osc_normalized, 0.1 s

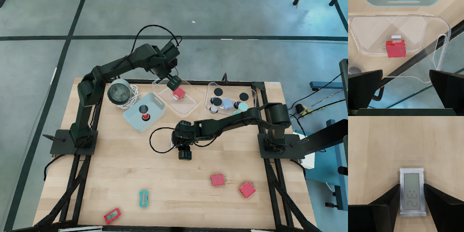R 2 1 19, 0 50 -87, 100 0 0, 33. L 277 56 171, 24 -26 -94, 71 71 -1, 73. Camera -264 23 935, 41 0 -91, 2 -100 1

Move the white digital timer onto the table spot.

[0.000, 0.000, 0.000, 0.000, 0.000, 0.000, 1.00, -0.030, 0.157, 0.115, -0.021, -0.023, -0.021, -0.85]
